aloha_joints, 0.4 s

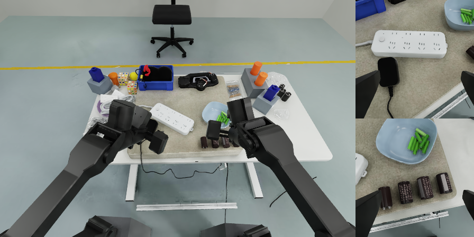R joints 20 77 75 -54 15 23, 333 -174 215, 59 -6 -80, -12 -99 -2, 86. L joints -20 68 64 -36 6 5, 324 111 231, 67 -35 -65, -46 -89 0, 85. Camera 9 11 733, 58 1 -81, 5 -100 2
[-0.357, 1.191, 1.112, -0.634, 0.097, 0.083, 0.99, 0.352, 1.347, 1.304, -0.937, 0.268, 0.402, 1.00]

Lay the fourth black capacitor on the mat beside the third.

[-0.357, 1.191, 1.112, -0.634, 0.097, 0.083, 1.00, 0.356, 1.300, 1.274, -0.903, 0.229, 0.268, 1.00]
